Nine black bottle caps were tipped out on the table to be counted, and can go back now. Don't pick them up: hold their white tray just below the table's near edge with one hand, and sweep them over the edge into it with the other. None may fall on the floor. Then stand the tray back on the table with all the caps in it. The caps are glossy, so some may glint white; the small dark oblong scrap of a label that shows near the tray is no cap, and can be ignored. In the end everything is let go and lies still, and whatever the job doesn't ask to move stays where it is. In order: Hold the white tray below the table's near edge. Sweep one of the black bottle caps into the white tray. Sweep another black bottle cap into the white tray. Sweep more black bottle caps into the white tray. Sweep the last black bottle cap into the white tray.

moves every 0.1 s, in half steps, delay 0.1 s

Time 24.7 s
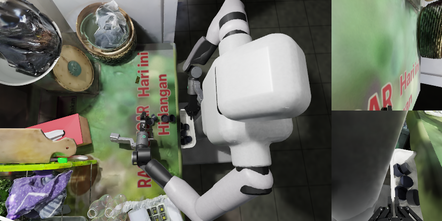C578 R532771295500549413402481489003e565684401 L468757305497553585499415553000e528696200

L570500502
L568500502500498500500
L568502502
L570502502
L568500504500498500500e553502486
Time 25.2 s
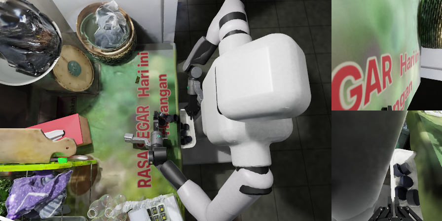C578 R532771295500549413402481489003e565684401 L483757306495553585497415553000e539696194

L570502504e554502488
L570500504
L566500502500498498500
L566498504
L566500506500498498500
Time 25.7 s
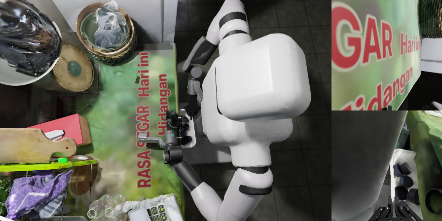C578 R532771295500549413402481489003e565684401 L499757307493553584496415553000e550695191

L528478503
L494458500
L450434496
L428426495
L410426495502496506500e468506511
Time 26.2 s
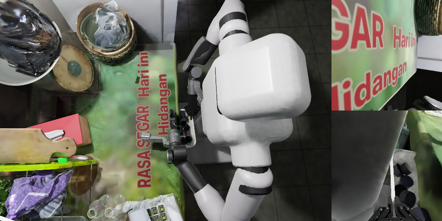C578 R532771295500549413402481489003e565684401 L500748307494554584494416553000e551694189

L406432497502496504500e465510519
L406436497502496502500
L400438494500494504500
L402440495500494504500
L406438497
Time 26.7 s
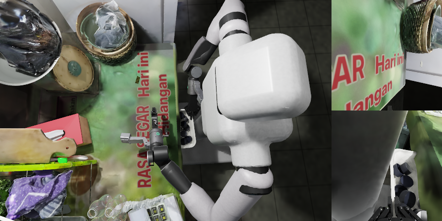C578 R532771295500549413402481489003e565684401 L478733306491553584492415553000e540695192

L420448495
L434458496500496504500e465504523
L464478497e487506518
L488490502
hold
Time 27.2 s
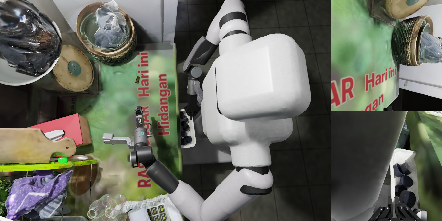C578 R532771295500549413402481489003e565683401 L464724305488553584493415552000e531695196

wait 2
R500500510500510500498
R501500520500520500498
R509502530502524498498
R511504532502526498498
R509504530502524498498
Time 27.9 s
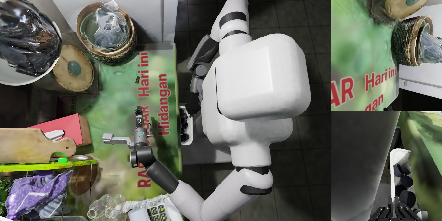C578 R531771299487548413402480503003e568680402 L464723305488553584493415552000e531695196

R513504530502524498498
R509502532500526498498
R511502530500524498498
R513504530502526498498
R513504532502528498498
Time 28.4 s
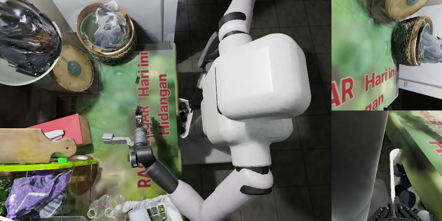C578 R532771306468548419405480526003e574675403 L464723305488553584493415552000e531695196

R515504529502524498498
R515504527500524498498
R515504529500528498498
R517506527502526498498
R521504525502524498498
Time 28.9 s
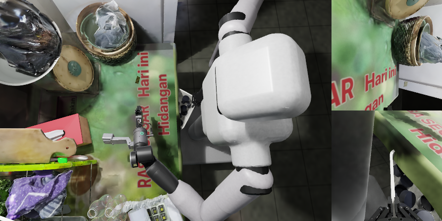C578 R534771313450549429414481548003e581672401 L464723305488553584493415552000e531695196

R519502525500528500498
R519504525500526498498
R521504523500524498498
R521502527500526500498
R523504523502526498498
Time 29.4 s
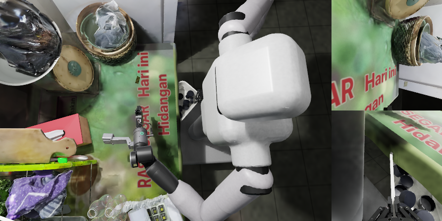C578 R537771318434548442428481566003e589671397 L464723305488553584493415552000e531695196

R523504523502526498498
R521502525500528498498
R521504525500524498498
R521504525500524498498
R521504525502528500498
